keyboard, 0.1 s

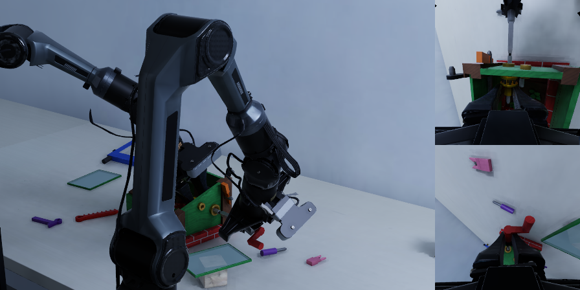R 62 515 1133, -6 80 60, -69 41 -60, 15. L -39 513 1253, 42 89 15, -68 42 -60, 26. Camera 577, 0 31 95, 100 0 0

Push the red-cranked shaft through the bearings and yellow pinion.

R> a4 w4 x15 L> x1
